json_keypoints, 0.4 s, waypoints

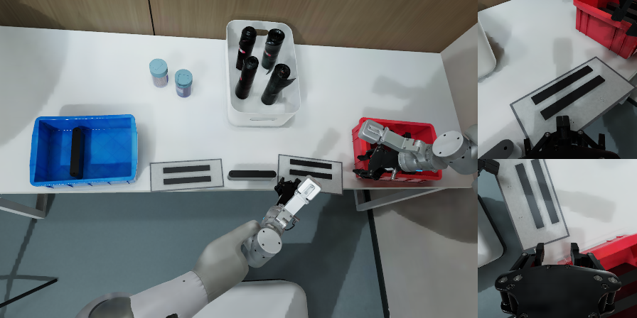R 534 -253 100, 18 28 -94, 91 -41 5, 35. L 494 -85 37, 70 -53 -48, -60 -80 0, 0. Camera 298 210 875, 29 -15 -94, -2 -99 15
{"right": {"points": [512.2, -286.7, 213.3, 508.4, -241.4, 98.8, 558.9, -264.2, 101.6]}, "left": {"points": [409.2, -22.0, 94.0, 487.6, -93.2, 36.8, 499.6, -77.2, 36.8]}}

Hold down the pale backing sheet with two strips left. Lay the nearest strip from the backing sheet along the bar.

{"right": {"points": [520.3, -226.3, 161.1, 500.7, -193.3, 45.3, 544.9, -197.5, 45.1]}, "left": {"points": [409.0, -22.1, 93.7, 487.4, -93.5, 36.6, 499.4, -77.5, 36.7]}}
